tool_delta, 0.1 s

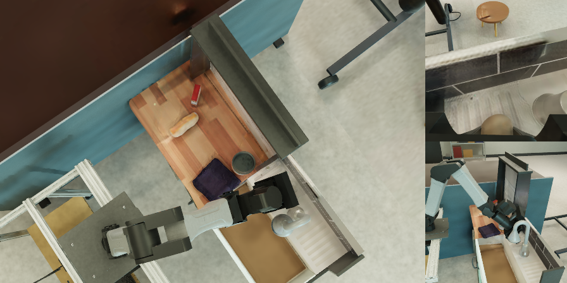R 184 1320 6, 70 67 25, 34 0 -94, 38. Camera 1339, 0 99 11, 100 0 0

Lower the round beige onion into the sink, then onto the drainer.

R503498502500501500489
